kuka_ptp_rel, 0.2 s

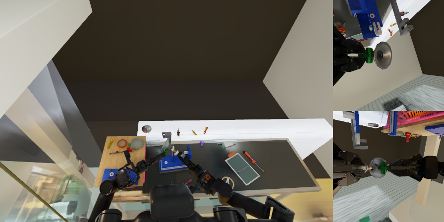R joints -8 -73 45 -133 45 14 -31, 412 -91 257, 68 68 28, -26 -14 96, 10. L joints 2 31 -2 -131 123 40 19, 400 15 271, 49 -87 0, -26 -15 95, 8. Camera -85 24 1179, 68 -4 -73, -3 -100 2

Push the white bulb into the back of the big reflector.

R: PTP_REL {A1 -0.05, A2 0.19, A3 -0.04, A4 0.01, A5 -0.67, A6 -0.20, A7 -0.10}
R: GRIP(0.0)
L: GRIP(0.0)
